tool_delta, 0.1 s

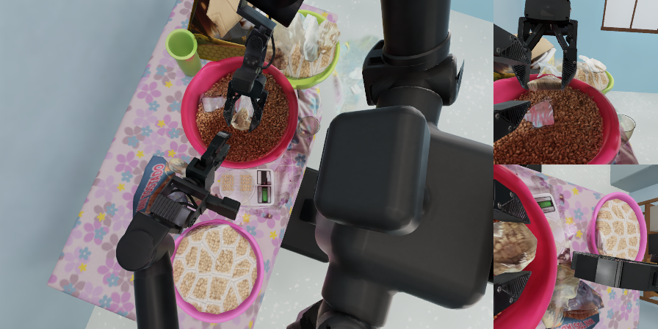R -20 717 228, -20 76 -62, -95 0 31, 59. L -59 675 171, 41 47 78, -12 88 -46, 45. Camera 1027, 0 99 15, 100 0 0

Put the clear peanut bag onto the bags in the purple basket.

R499500500500500500486 L502501514500501499499
